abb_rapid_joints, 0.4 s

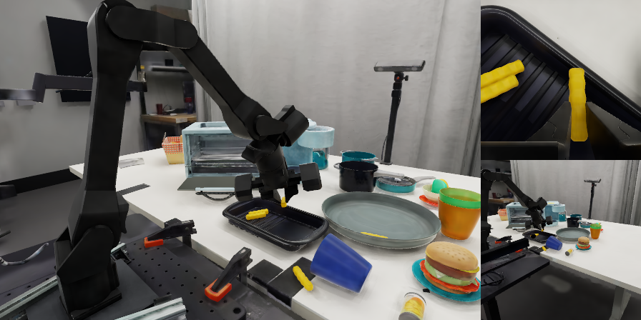R joints -9 104 57 -10 -16 -43, 421 -23 69, 55 18 -81, 56 -80 20, 8. Camera -71 -389 332, 67 69 -26, 71 -70 -3
MoveAbsJ [-9.3,104.3,56.6,-10.0,-15.6,-43.2], vmax, fine, tool0;
g_MoveTo 7.9;

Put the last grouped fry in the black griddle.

MoveAbsJ [-6.7,97.8,47.3,-8.2,-14.7,-43.5], vmax, fine, tool0;
g_MoveTo 1.7;
